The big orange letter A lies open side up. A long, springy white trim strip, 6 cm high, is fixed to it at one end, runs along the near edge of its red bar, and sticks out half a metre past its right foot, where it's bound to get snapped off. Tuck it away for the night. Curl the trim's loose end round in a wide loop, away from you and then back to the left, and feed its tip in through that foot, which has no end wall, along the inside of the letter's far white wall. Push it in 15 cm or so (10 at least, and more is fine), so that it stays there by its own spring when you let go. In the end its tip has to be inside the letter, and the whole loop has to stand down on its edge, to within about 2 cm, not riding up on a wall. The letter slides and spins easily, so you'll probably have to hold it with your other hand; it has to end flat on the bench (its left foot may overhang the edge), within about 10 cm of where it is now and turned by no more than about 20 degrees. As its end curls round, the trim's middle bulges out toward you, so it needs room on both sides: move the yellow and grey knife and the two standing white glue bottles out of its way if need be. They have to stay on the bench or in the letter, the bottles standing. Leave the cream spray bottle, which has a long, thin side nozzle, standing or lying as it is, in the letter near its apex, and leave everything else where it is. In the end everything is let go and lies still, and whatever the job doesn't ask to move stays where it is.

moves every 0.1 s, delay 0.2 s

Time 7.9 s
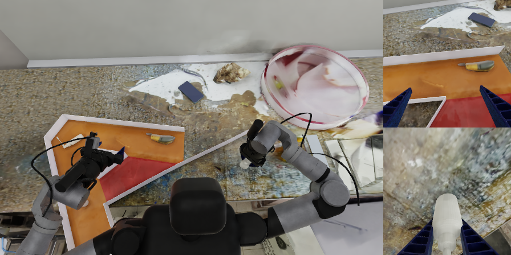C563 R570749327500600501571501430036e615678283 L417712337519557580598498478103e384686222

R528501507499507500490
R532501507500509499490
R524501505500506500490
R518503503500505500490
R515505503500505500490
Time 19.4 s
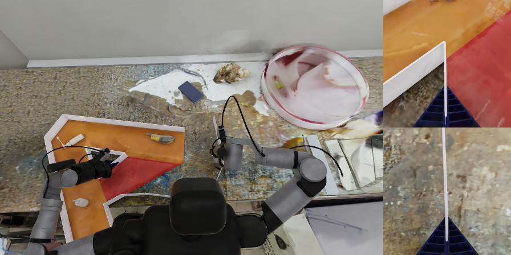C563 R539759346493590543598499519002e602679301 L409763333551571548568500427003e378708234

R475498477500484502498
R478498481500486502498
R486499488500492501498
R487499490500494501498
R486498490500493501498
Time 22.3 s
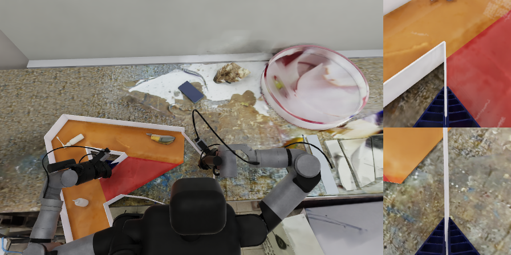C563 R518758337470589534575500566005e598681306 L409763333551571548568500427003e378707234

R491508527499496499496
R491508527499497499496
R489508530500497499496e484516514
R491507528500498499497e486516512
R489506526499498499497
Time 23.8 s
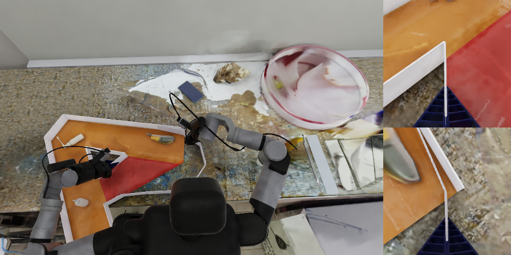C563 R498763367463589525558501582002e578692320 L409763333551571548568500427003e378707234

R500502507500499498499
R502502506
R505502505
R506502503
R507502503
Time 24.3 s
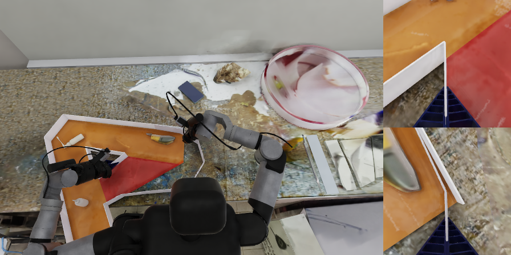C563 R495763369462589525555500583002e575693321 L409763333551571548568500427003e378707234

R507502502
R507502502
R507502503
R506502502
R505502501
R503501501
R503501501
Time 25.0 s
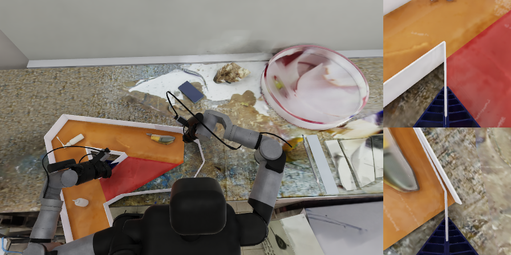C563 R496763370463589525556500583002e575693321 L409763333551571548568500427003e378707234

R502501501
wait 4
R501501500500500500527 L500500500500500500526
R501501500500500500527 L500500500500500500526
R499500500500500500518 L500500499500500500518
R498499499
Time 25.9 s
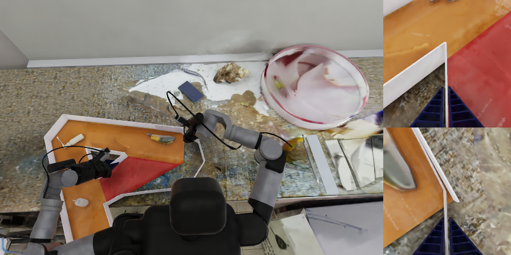C563 R497764370464590525556500583017e575693321 L409762333551571549568501427016e378707234

hold
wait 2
R506482495 L497485497
R513465491 L494469494
R516456492 L492461494
R516457490 L492462494
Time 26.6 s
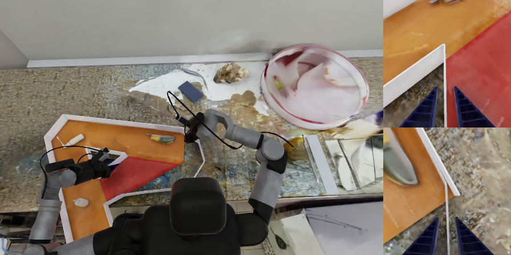C563 R499760368464590524556500583027e577691320 L408758332551571548568500427027e378707234

R516457490 L492462494e499499502
R516457490e514488491 L492462494e499499504
R509475494e508496495 L495475499
R501492498 L498491502
hold
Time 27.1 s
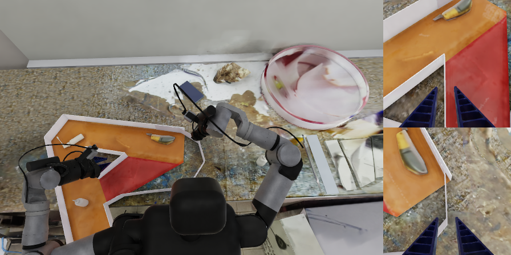C563 R507739363464590525557500582027e584682316 L405740328551571548569500427027e378705233

L501499501
L501498501
L501498501
hold
hold
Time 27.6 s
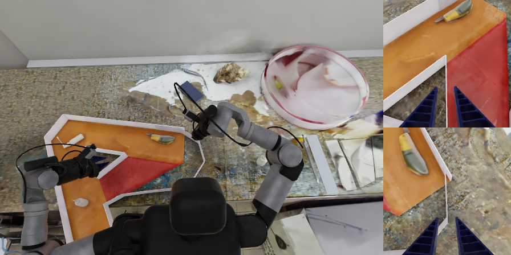C563 R507738363464590525556500583027e584682315 L404739328551571549569500427027e378705233

hold
hold
hold
hold
hold
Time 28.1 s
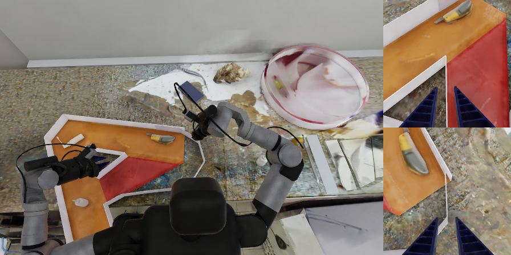C563 R507738363464590525556500583027e584682315 L404739328551571549569500427027e378705233

hold
hold
hold
hold
hold
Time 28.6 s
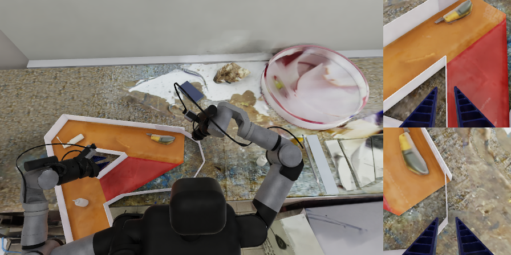C563 R507738363464590525556500583027e584682315 L404739328551571549569500427027e378705233

done
